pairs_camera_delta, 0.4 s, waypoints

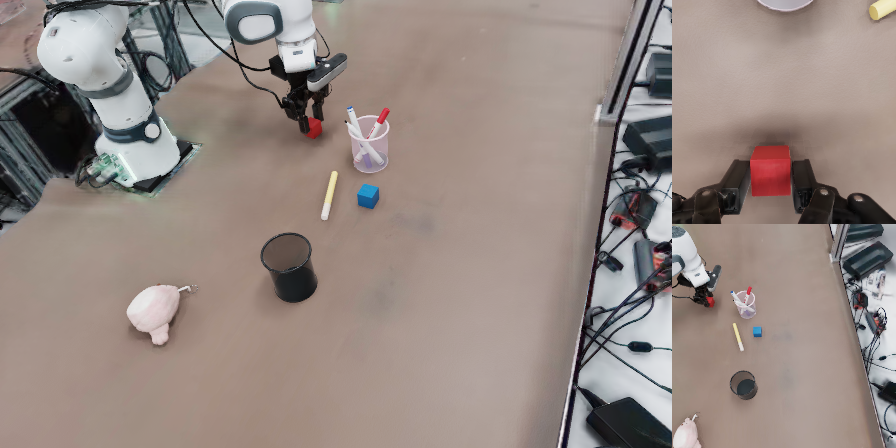R -59 -248 1199, 11 66 74, -61 63 -48, 35. Camera 744, -12 -67 -74

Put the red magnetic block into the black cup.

position x=-8 y=+3 z=-58 rotation rx=-0.1 ry=+0.1 rz=+0.3 grip=-34
